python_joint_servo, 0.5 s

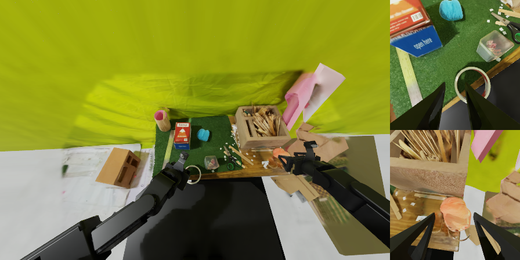R joints 27 49 7 -97 -44 -1 19, 399 -399 54, 69 12 -71, 17 -99 0, 76. L joints -9 -28 -50 111 13 23 -48, 345 78 43, 49 -30 -82, -51 -86 1, 37. Torso joints 260. Base. Camera 220 27 605, 50 0 -87, 0 -100 0
right.servo_j([0.467, 0.851, 0.124, -1.695, -0.768, -0.024, 0.325])
right.gripper.move(0.076)
left.servo_j([-0.160, -0.481, -0.880, 1.945, 0.223, 0.409, -0.845])
left.gripper.move(0.037)
torso.move(0.260)
base.move(0.000, 0.000, 0.000)

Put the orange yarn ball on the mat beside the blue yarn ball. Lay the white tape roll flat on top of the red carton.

right.gripper.move(0.079)
left.servo_j([-0.160, -0.481, -0.873, 1.945, 0.223, 0.406, -0.845])
left.gripper.move(0.038)
